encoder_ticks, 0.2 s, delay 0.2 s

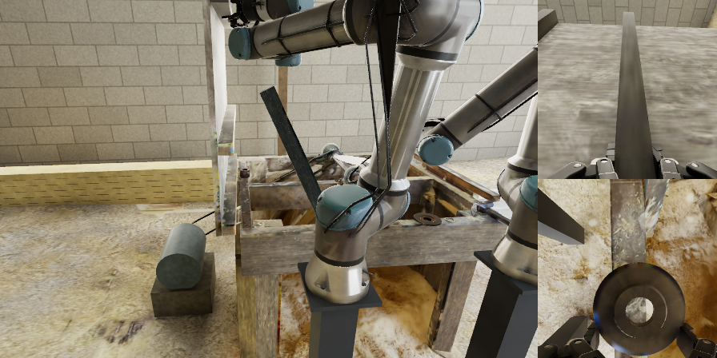R joints -28 -91 -138 -41 90 -206, 286 10 41, 0 0 -100, 100 -3 0, 80. L joints -55 -80 -107 8 95 -89, 540 491 657, 77 64 2, 1 2 -100, 37. Camera -599 475 531, 92 -10 -37, -10 -99 0
1731,1018,472,1586,3072,-295,80,1424,1134,833,2140,3127,1035,37

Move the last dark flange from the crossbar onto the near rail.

1737,953,428,1692,3072,-289,40,1424,1134,833,2140,3127,1035,0
